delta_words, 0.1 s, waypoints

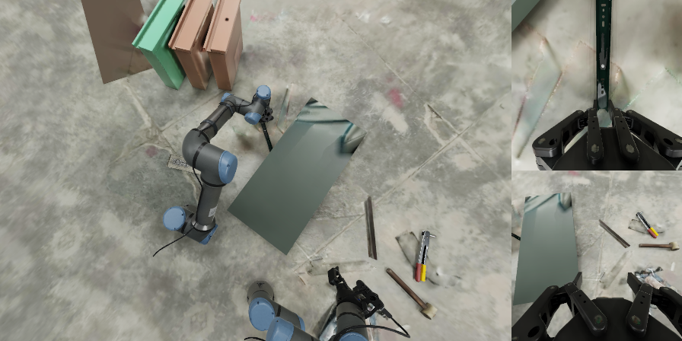R 335 814 -239, 35 89 31, 70 -2 -72, 87. L 36 1211 597, -1 100 1, -96 0 -28, 24. Camera 1230, 0 98 20, 100 0 0

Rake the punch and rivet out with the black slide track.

L right 15 near 25 cw 1 close 24
